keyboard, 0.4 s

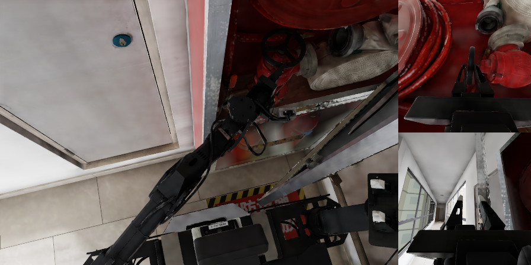R 238 416 44, -60 -79 10, 16 0 99, 31. L 213 695 404, 64 -16 75, 10 99 12, 14. Camera 862, 0 95 32, 100 0 0

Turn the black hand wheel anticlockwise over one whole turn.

L> d5 r1 w9 x14
